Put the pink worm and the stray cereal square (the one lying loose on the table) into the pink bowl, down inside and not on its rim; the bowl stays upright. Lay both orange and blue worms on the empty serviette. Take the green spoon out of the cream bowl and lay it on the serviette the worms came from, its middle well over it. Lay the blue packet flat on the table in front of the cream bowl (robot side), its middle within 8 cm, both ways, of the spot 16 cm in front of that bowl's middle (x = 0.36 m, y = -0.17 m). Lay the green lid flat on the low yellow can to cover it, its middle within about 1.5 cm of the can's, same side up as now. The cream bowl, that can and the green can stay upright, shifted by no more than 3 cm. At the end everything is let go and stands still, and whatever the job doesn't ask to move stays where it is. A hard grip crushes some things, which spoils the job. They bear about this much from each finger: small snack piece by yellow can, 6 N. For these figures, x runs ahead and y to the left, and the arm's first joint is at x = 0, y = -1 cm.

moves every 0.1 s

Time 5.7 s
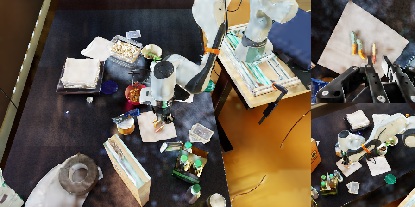C557 R507741379501600501568500427023e574615457

R500531496500495501500
R498525494499496501500
R497521494498497501500
R496516494498499501500
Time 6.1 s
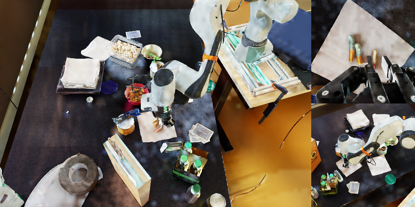C557 R508748379502600502571500430023e572619455

R496513495
R496509495
R497508495498500502500
R497508495498500502500
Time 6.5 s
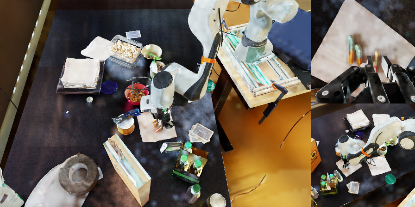C557 R508751379502600502571500430023e571621454

R498509496498500502500
R498509496
R498508496
R497506496
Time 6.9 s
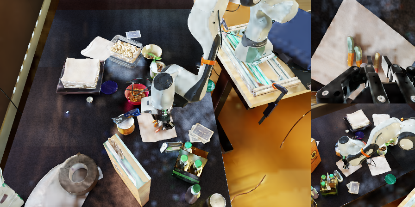C557 R508754379502600502572500430023e571622454

R497505495
R497503495
R498502495
R498501496
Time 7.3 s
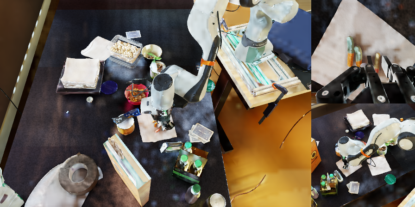C557 R508754379502600502572500430023e570622453

R498501496
R499501497
hold
hold
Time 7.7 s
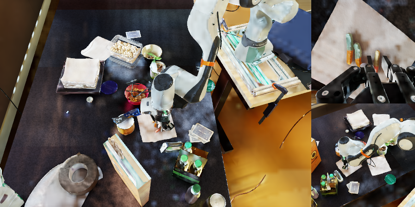C557 R507754378500600500572500430023e570623453

hold
hold
hold
hold
hold
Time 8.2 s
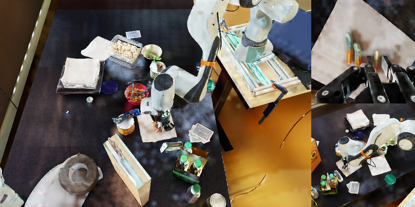C557 R507755378500600500572500430023e570623453

hold
hold
hold
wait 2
R500499501500500500477
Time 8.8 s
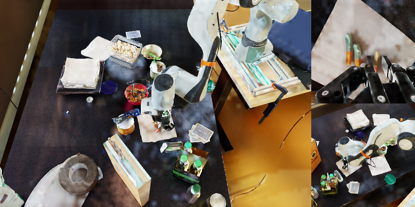C557 R507755378500600500571500430022e570623453

R500498501500500500477
R500498501500500500479
R500498501500500500489
R500498501500500500491
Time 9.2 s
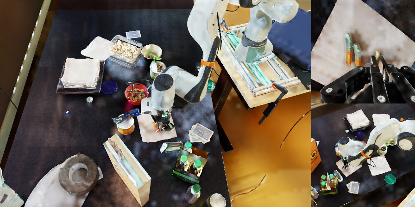C557 R507755378500600500571500430008e571622453

R500498501500500500491
R500487502500500500491
R499475503
R495464509
R493458516
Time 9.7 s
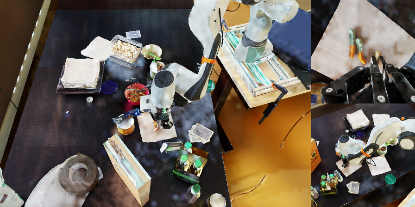C557 R505749378498600500571501430008e572620455

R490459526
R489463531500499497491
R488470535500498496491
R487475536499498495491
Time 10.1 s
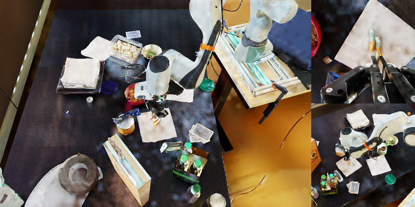C557 R498738387496600501570503429008e574613460

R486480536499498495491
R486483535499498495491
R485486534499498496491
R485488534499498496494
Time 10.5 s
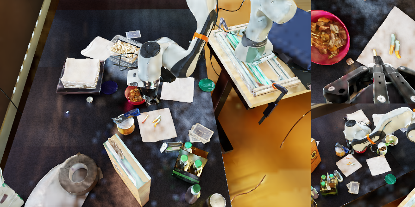C557 R491733399497600502570504429000e573610466

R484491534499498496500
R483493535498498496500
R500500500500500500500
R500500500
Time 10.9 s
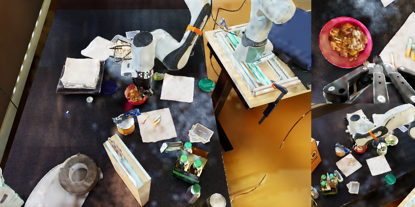C557 R486732407497600502570504428000e572609469

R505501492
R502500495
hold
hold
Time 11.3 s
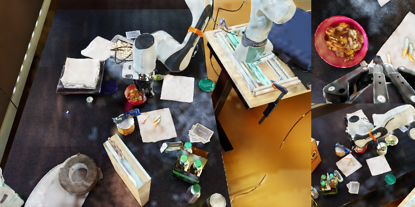C557 R487732406497600502570504429000e573609469

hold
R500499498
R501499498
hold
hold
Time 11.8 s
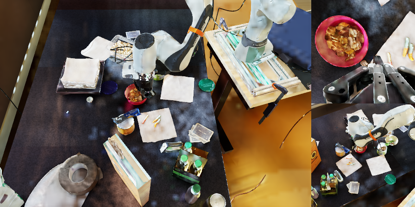C557 R487732406496600502570504429000e573609468

hold
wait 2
R493496491499504499540
R485490482499507499540
R476485474499511498540
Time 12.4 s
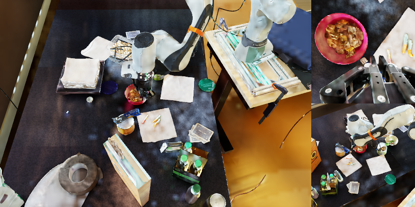C557 R485729404496600501568503426016e573610468

R471484468500513497540
R468487465500514497540
R467492466500514497538
R472499473500511497529
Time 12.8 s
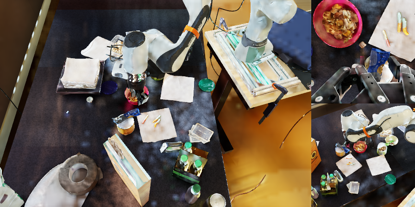C557 R479722395497600500559502419051e571614463

R475501477500510497521
R478503481500509497512
R480502484500509497500
R482502486500508497500
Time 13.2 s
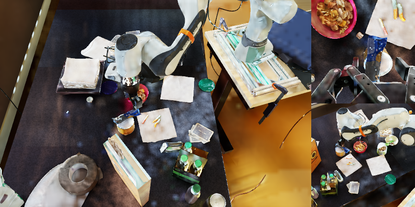C557 R474721391497600500553501415068e568619460

R484503489500507497500
R486503491500506497500
R487504492501505497500
R488504493501505498500
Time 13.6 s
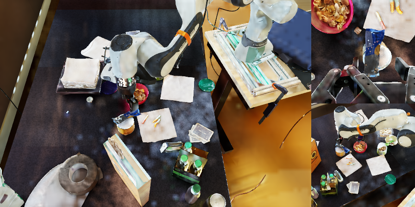C557 R471719387498600499549500413068e567624458

R488504493501505498500
R490505494500505498500
R492506497500504498500
R494508500501504498500
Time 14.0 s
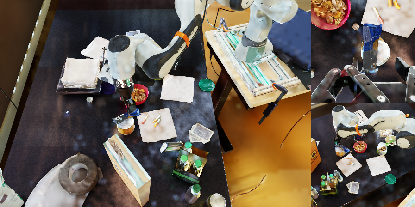C557 R469718385498600499548500412068e566627456

R495508502501503498500
R496508502501503497500
R497507502501503497500
R496506501
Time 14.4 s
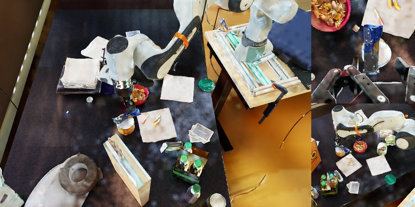C557 R469719386500600500546500411068e565629456

R495504500
R497501499
R498498499
R500497500
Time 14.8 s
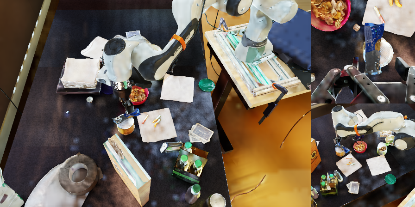C557 R468720386501600500545500411068e564632455

R501497500
R502498500
R502499501
R502500501
R502500501
R502500501
R502500501
R502500501
R502512501
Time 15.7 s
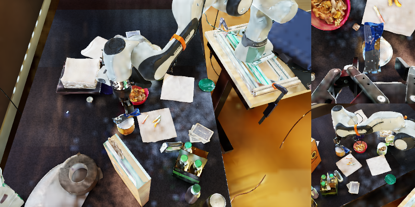C557 R468720385501600500545500411068e564632455

R503525501
R502534500
R499538499
R496532498
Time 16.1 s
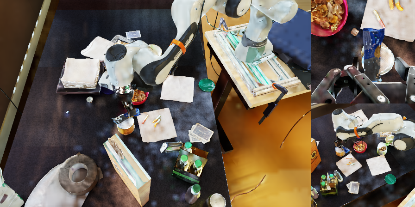C557 R470728386503600501545499411068e564634455

R495527499
R494522499499499503500
R493518499500499503500
R493513500500499503500
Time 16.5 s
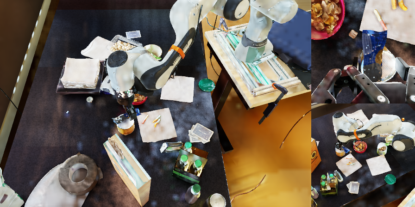C557 R470734385503600500545499411068e563636454

R493512500500499503500
R492512499500499504500
R492513499500499504500
R493512500500499504500
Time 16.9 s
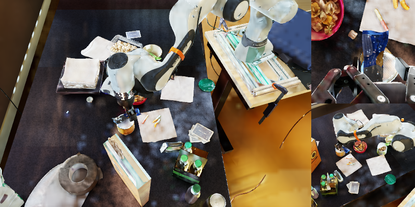C557 R470736385503600500545499411068e562637454

R493511500500499503500
R493510500500499503500
R493509500500499503500
R492508500500499503500
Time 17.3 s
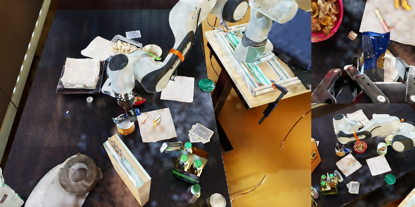C557 R471738385503600500545499411068e562638454

R492507500500499503500
R492506499500499504500
R492505499500499504500
R492504499500499504500
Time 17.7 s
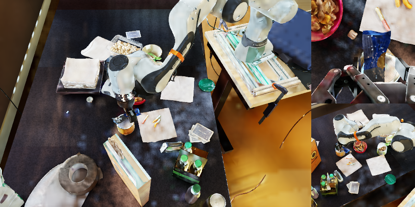C557 R470739385502600500545499411068e562638454

R494504500
R496503501
R498502501
hold
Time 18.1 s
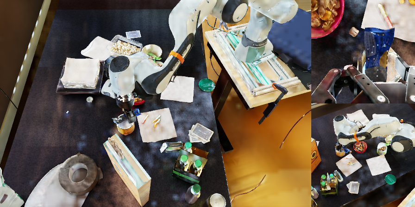C557 R469740385500600500546500411068e562639454

hold
hold
hold
R501499501500500499460
